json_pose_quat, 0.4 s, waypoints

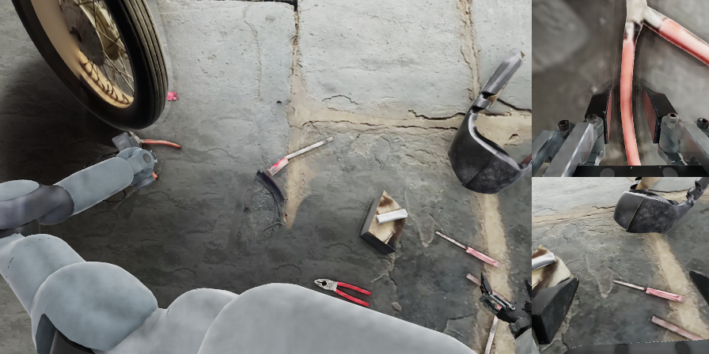R 313 -464 274, 81 13 -58, 15 -99 -2, 101. L 377 561 15, 28 32 -91, 76 -65 1, 27. Camera 102 53 1207, 28 9 -96, 31 -95 0
{"right": {"position": [0.313, -0.464, 0.274], "rotation": [0.043, -0.885, -0.063, -0.458], "gripper": 0.101}, "left": {"position": [0.377, 0.561, 0.015], "rotation": [0.088, -0.887, -0.407, -0.198], "gripper": 0.027}}

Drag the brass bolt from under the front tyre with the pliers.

{"right": {"rotation": [0.042, -0.886, -0.063, -0.458]}, "left": {"position": [0.358, 0.538, 0.014], "rotation": [0.202, -0.804, -0.407, -0.384], "gripper": 0.028}}
